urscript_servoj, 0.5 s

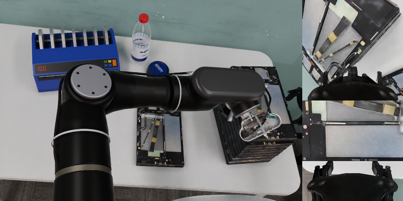R joints 126 69 -131 -93 24 16 72, 417 -349 199, 7 19 -98, 100 1 7, 70. L joints -91 4 99 -88 8 21 -51, 435 -176 195, 39 -39 -84, -48 69 -54, 0. Camera -4 206 932, 52 -15 -84, -7 -99 13
servoj([2.2030, 1.1986, -2.2898, -1.6308, 0.4233, 0.2787, 1.2649]) # right
rq_move(0) # right
servoj([-1.5931, 0.0646, 1.7297, -1.5281, 0.1404, 0.3612, -0.8816]) # left
rq_move(255) # left

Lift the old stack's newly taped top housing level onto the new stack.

servoj([2.1566, 1.1959, -2.2964, -1.6197, 0.4286, 0.2203, 1.2211]) # right
servoj([-1.5538, 0.0320, 1.7453, -1.5156, 0.1565, 0.3927, -0.8445]) # left
